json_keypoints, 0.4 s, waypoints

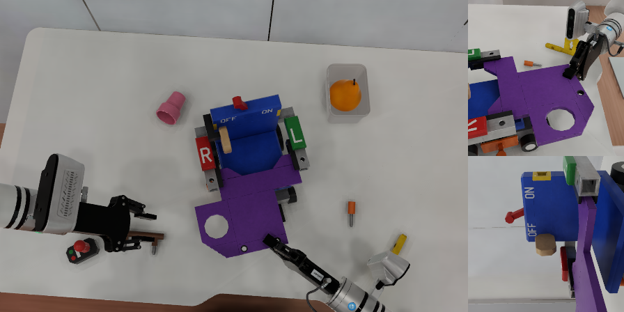R 252 -44 117, 58 81 0, 0 0 -100, 8. L 265 168 177, -2 -71 -71, -100 3 0, 32. Camera 160 18 920, 30 1 -95, 2 -100 0
{"right": {"points": [182.4, -141.5, 116.5, 252.3, -43.9, 130.7, 252.2, -43.8, 102.7]}, "left": {"points": [267.1, 252.7, 261.6, 239.1, 168.4, 176.8, 291.1, 167.0, 177.0]}}

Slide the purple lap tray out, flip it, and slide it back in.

{"right": {"points": [189.8, -140.1, 118.7, 260.6, -43.1, 127.4, 260.4, -43.2, 107.4]}, "left": {"points": [267.1, 252.6, 261.5, 239.0, 168.3, 176.7, 291.2, 166.9, 176.9]}}
